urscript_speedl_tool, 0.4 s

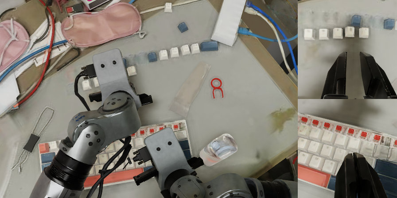R 10 673 98, -36 73 59, 89 9 44, 0. L -52 664 223, -4 82 58, 96 -12 24, 17. Camera 715, 0 96 29, 100 0 0

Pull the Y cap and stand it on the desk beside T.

speedl(in_tool([0.001, -0.001, -0.001, 0.00, 0.00, 0.00]), a=5) # right
rq_move(255) # right
speedl(in_tool([-0.142, -0.095, -0.116, -0.07, -0.02, 0.04]), a=5) # left
rq_move(204) # left
